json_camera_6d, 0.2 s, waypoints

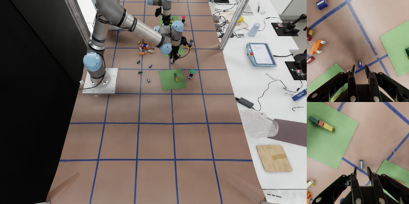R 161 -358 1306, 0 47 88, 58 72 -38, 36. L 110 -667 1460, 0 47 88, 53 -75 40, 34. Camera 1033, 0 -47 -88
{"right": {"position": [0.161, -0.358, 1.306], "rotation": [0.814, -0.513, 0.273, 0.581, 0.720, -0.380], "gripper": 0.036}, "left": {"position": [0.110, -0.667, 1.460], "rotation": [-0.850, -0.463, 0.251, 0.527, -0.751, 0.399], "gripper": 0.034}}

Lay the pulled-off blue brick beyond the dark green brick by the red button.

{"right": {"position": [0.161, -0.358, 1.306], "rotation": [0.814, -0.513, 0.273, 0.581, 0.720, -0.379], "gripper": 0.036}, "left": {"position": [0.107, -0.668, 1.462], "rotation": [-0.830, -0.365, 0.422, 0.533, -0.745, 0.402], "gripper": 0.034}}
